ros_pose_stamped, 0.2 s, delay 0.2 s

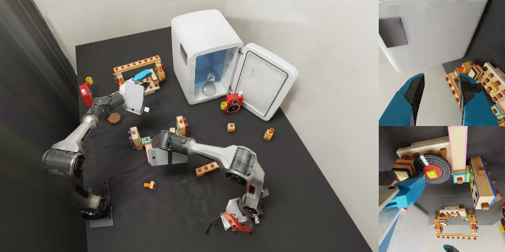R 300 -1 80, 43 -1 -90, -3 100 -3, 55. L 534 115 246, 76 -55 -34, -20 31 -93, 54. Camera -191 -45 1030, 51 -3 -86, -3 -100 1
right_pose: {position: {x: 0.2995, y: -0.0007, z: 0.0800}, orientation: {x: -0.018, y: 0.975, z: -0.009, w: 0.221}}
right_gripper: {position: 0.0551}
left_pose: {position: {x: 0.5342, y: 0.1149, z: 0.2455}, orientation: {x: -0.324, y: 0.753, z: -0.490, w: 0.297}}
left_gripper: {position: 0.0544}

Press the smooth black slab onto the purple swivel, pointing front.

right_pose: {position: {x: 0.3033, y: 0.0051, z: 0.0945}, orientation: {x: -0.018, y: 0.972, z: 0.008, w: 0.233}}
right_gripper: {position: 0.0556}
left_pose: {position: {x: 0.5343, y: 0.1149, z: 0.2455}, orientation: {x: -0.324, y: 0.753, z: -0.490, w: 0.297}}
left_gripper: {position: 0.0555}
